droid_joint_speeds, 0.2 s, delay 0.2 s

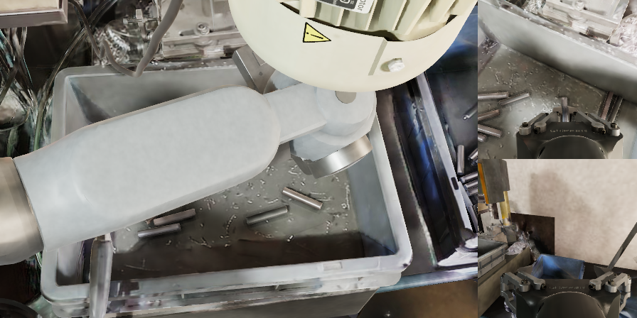R joints -131 51 121 121 65 -34 -55, 304 -452 290, 88 38 -28, 39 -92 0, 102. L joints 148 48 -102 -104 -160 -9 -78, 540 178 41, 39 18 -90, 50 -87 4, 10. Camera 159 194 730, 46 -1 -89, -2 -100 0

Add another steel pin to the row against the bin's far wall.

[0.00, 0.00, 0.00, 0.00, 0.00, 0.00, 0.00, 0.00, 0.02, 0.12, 0.04, 0.21, 0.16, 0.64, 0.31, 1.00]
